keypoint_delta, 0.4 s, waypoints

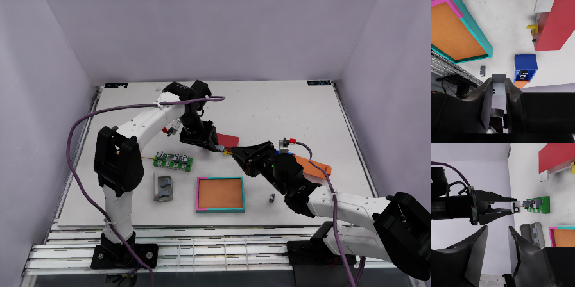R 52 695 442, -55 17 82, 14 98 -11, 29. L -23 735 487, 23 97 -5, 28 -2 96, 19. Camera 881, -2 83 56, 100 2 0

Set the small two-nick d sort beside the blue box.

R465534519547500524555490529 L497500501498499480510498515
